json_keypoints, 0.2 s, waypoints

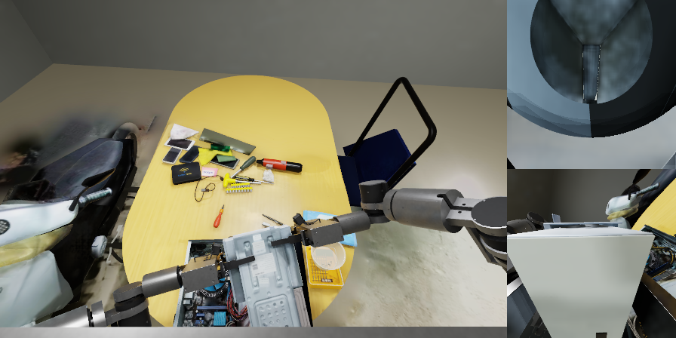R 337 -48 278, -22 97 -2, 53 11 -84, 46. L 302 17 264, 26 -97 4, -52 -11 85, 46. Base. Camera 84 1 866, 64 1 -77, 0 -100 -1
{"right": {"points": [363.6, -164.8, 280.5, 319.5, -51.4, 306.2, 354.3, -44.4, 250.6]}, "left": {"points": [270.8, 133.0, 260.1, 284.7, 13.6, 292.6, 318.9, 20.6, 236.3]}, "base": [0.0, 0.0, 0.000]}

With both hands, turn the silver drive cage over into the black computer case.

{"right": {"points": [363.5, -164.8, 280.5, 327.3, -49.8, 293.4, 346.1, -46.0, 263.5]}, "left": {"points": [270.6, 133.0, 260.2, 295.3, 15.9, 274.9, 307.9, 18.5, 254.2]}, "base": [1.1, -10.3, 0.005]}
